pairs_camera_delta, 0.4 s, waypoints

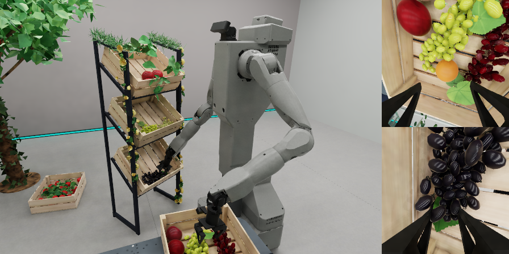R -243 388 1939, -38 86 34, -80 -49 34, 45. L 77 500 1025, -16 96 24, 86 2 51, 90. Camera 1466, 0 -94 -34

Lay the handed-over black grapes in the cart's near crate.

R: position x=+21 y=-56 z=-31 rotation rx=-1.0 ry=+0.2 rz=+1.1 grip=-25 | L: position x=-25 y=-57 z=+92 rotation rx=+21.7 ry=-13.1 rz=+1.3 grip=+1
